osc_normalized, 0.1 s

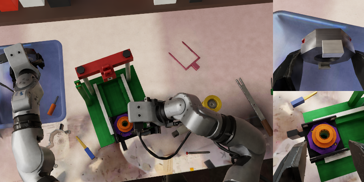R 254 16 94, 1 68 -73, 100 -1 1, 56. L 472 314 55, 76 25 -61, 30 -95 -1, 62. Camera 107 22 899, 27 -3 -96, -9 -100 0

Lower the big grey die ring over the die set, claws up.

[0.000, 0.000, 0.000, 0.000, 0.000, 0.000, -0.44, 0.002, -0.001, -0.003, 0.000, 0.000, 0.000, 0.49]
